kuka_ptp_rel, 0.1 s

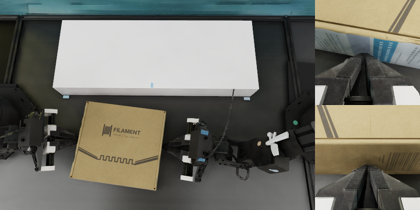R joints 24 18 48 36 -41 -17, -63 -20 32, 12 88 -47, 99 -13 2, 0. L joints -43 2 83 -53 -51 8, -49 219 31, 8 -80 -59, -100 -8 -2, 0. Camera -128 -9 671, 27 2 -96, 2 -100 -2

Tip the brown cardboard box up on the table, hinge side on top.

R: PTP_REL {A1 0.05, A2 -0.04, A3 -0.03, A4 0.13, A5 -0.16, A6 0.00}
R: GRIP(0.4)
L: PTP_REL {A1 -0.32, A2 0.10, A3 -0.08, A4 -0.49, A5 -0.17, A6 -0.09}
